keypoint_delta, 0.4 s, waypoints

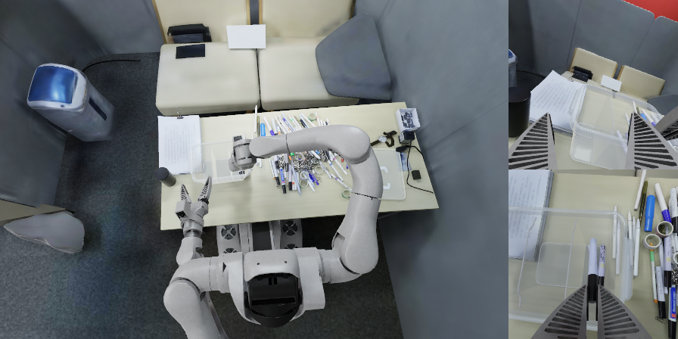R -77 1113 399, -12 97 20, 97 7 21, 13. L -255 1065 307, -8 37 93, 93 -31 21, 119. Camera 1272, -1 95 32, 100 1 0

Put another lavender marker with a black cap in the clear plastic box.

R494538509507504483498504480 L500500500496501499504499501
